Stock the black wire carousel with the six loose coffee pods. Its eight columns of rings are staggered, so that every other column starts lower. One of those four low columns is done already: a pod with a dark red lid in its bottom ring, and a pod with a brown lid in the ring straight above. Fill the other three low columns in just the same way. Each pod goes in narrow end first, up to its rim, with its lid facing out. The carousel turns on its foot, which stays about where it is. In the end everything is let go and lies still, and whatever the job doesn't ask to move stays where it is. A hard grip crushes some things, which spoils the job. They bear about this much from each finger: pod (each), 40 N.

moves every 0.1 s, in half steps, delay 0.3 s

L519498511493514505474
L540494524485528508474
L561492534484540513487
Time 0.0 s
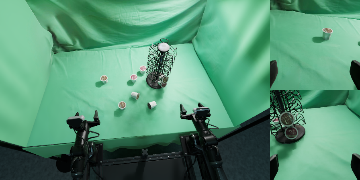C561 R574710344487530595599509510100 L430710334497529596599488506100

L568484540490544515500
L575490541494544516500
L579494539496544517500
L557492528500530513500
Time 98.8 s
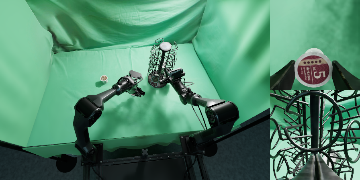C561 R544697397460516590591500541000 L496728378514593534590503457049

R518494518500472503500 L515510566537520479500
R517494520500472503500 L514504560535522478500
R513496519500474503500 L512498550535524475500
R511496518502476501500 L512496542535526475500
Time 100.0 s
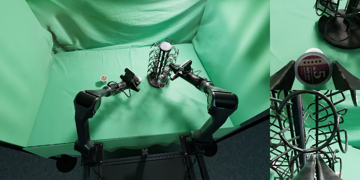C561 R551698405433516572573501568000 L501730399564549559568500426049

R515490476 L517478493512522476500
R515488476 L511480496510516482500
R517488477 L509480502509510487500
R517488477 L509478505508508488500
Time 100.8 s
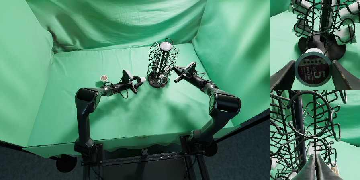C561 R556697400433516573574501568000 L506727396584526547549495413049

R510490482 L505484507507506492500
R506492487 L502486507505504494500
R504492490 L501488508505500497500
R502492491 L499488510
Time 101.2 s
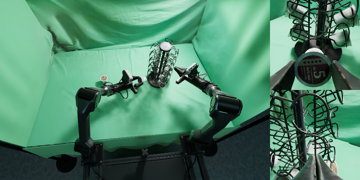C561 R558696398433516573574501568000 L507726395587522544546495411049

R501492490 L499488510
R499492492 L499488510
R500494494 L498490509
R501496498 L499492507
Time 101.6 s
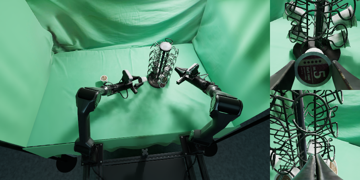C561 R558696397433516573574501568000 L507725395588521543545495411049

L499494504
L499496504
hold
hold
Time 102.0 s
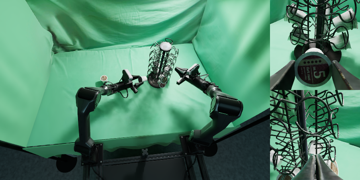C561 R558695397433515573574501568000 L507725396588520544545496411049

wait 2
L510506504501504498500
L522510508
L522510505
L523512501500506500500
L526512501500506500500
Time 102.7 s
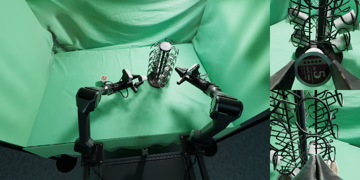C561 R558695397433515573574501568000 L508724398588518544545497411049

L520508499
L520508496
L520510496500506500500
L521510497
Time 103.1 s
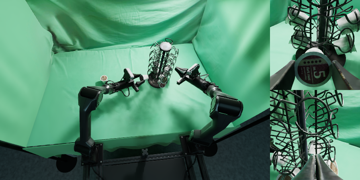C561 R558695397433515573574501568000 L510726400588518543544497410049

L521512497
L522510496500506500500
L524510497
L520508496
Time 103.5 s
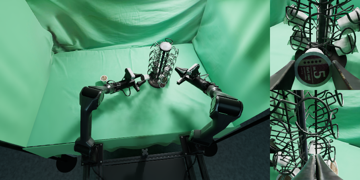C561 R558695397433515573574501568000 L512727400589517542543498410049

L515508492
L513506490
L511504491
L511504491
